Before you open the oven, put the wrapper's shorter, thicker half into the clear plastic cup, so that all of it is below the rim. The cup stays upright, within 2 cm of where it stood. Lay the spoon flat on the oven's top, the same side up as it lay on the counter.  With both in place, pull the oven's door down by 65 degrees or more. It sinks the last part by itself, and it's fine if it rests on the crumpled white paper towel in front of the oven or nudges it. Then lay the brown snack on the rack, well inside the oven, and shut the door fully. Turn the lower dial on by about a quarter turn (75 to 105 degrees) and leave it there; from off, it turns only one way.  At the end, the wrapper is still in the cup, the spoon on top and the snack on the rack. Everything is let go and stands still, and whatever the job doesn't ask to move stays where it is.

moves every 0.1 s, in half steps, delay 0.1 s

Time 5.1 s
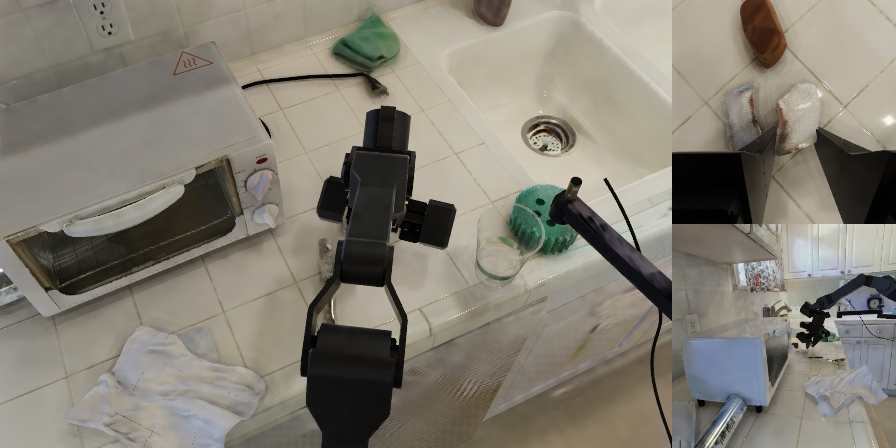C555 R518696389512592536596498473031

R523452477478442458500
R534440473476436456500
R553428465474434456500
R568418461474434458500
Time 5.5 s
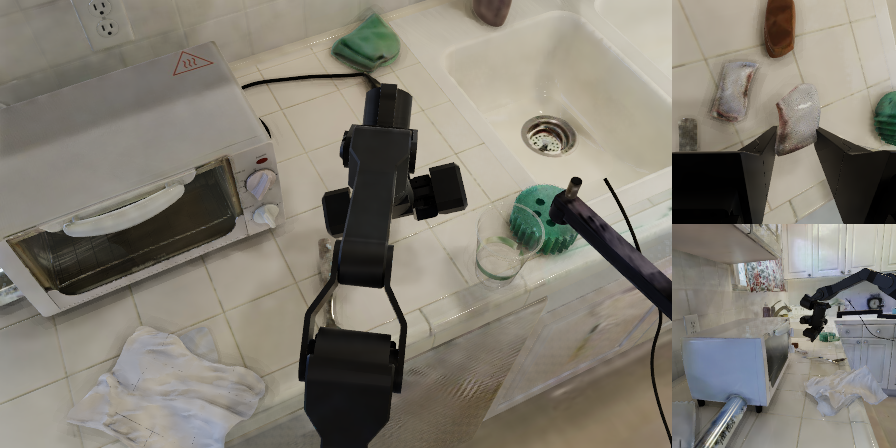C555 R523686384522593530595472516031

R572414462472434458500
R570416464468432457500
R568422465466432459500
R568428465465434461500
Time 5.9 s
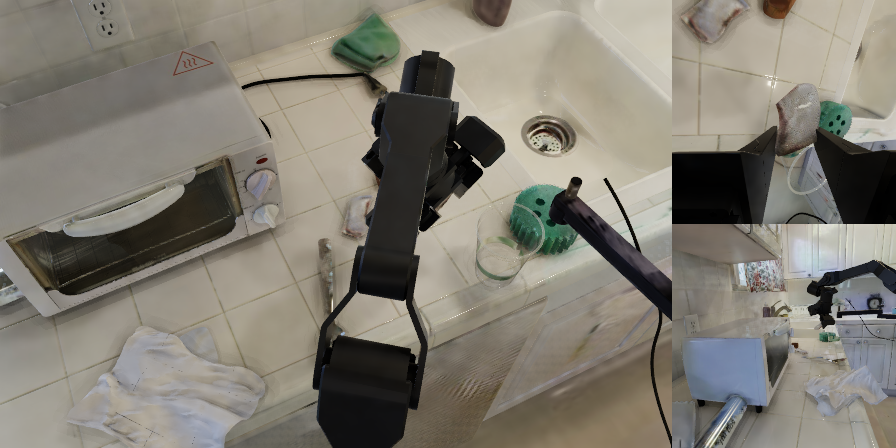C555 R537669376534591525566458563031

R571448470463434462500
R574468474459436462500
R570490480460444468500
R559502484462450472500
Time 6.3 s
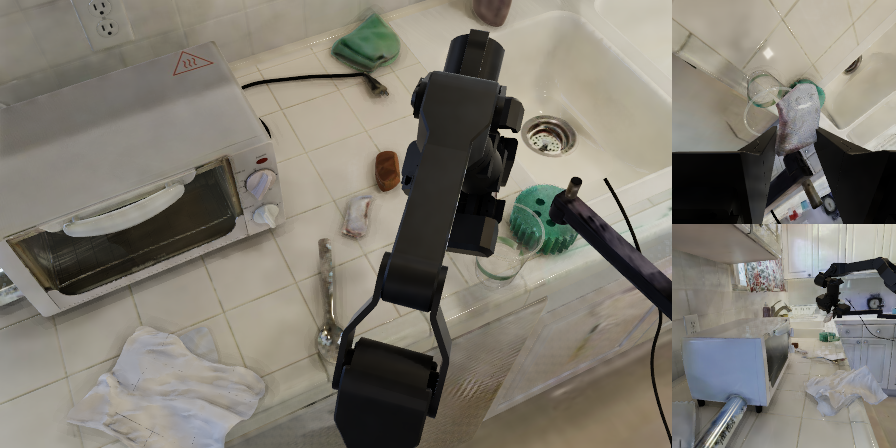C555 R552660370545587520520468593031

R538506489474466482500
R523508495484478488500
R510504499493492495500
hold
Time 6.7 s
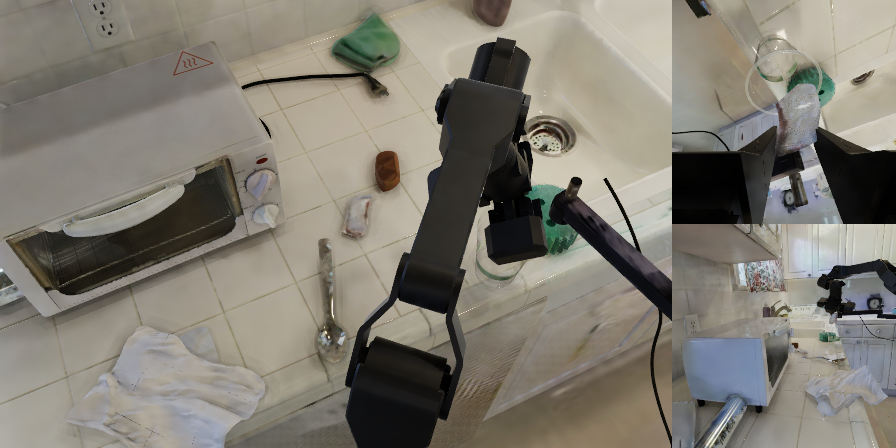C555 R559661368550585517495483598031

hold
hold
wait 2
R502518502496500501500
R501538504492498503500
